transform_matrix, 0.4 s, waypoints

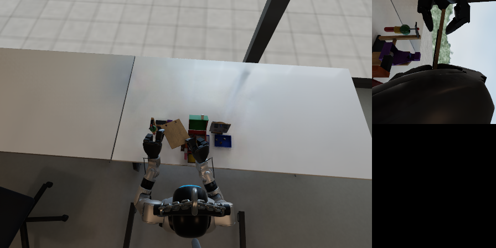R 326 15 261, 66 75 -9, 9 4 100, 5, tips -28 78 130, -26 86 123, -56 38 53. L 356 140 268, 88 -43 -20, 17 -11 98, 31, tips 29 63 128, 31 101 125, 58 42 50. Camera 26 15 1137, 40 1 -92, 3 -100 0
right matrix: -0.747 0.086 0.659 0.326 0.663 0.039 0.747 0.015 0.039 0.996 -0.086 0.261; gripper: 0.005; thumb: -0.028 0.078 0.130; index: -0.026 0.086 0.123; middle: -0.056 0.038 0.053
left matrix: 0.439 0.169 0.882 0.356 0.898 -0.114 -0.425 0.140 0.029 0.979 -0.201 0.268; gripper: 0.031; thumb: 0.029 0.063 0.128; index: 0.031 0.101 0.125; middle: 0.058 0.042 0.050

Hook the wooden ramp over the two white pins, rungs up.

right gripper: 0.000; index: -0.026 0.087 0.123; middle: -0.056 0.039 0.053
left matrix: 0.456 0.168 0.874 0.373 0.890 -0.117 -0.441 0.130 0.028 0.979 -0.203 0.265; gripper: 0.027
